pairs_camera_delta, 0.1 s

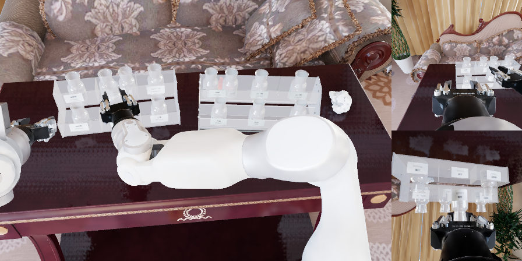R -216 -100 985, -35 -55 76, -93 26 -24, 34. L -351 -25 857, -9 -30 95, 99 -7 8, 53. Camera 838, 1 -65 -76

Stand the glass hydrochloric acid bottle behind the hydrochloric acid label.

R: position x=-1 y=-6 z=+7 rotation rx=-0.1 ry=-0.1 rz=+0.1 grip=-34 | L: position x=+0 y=+0 z=+0 rotation rx=+0.0 ry=+0.0 rz=-0.1 grip=+1
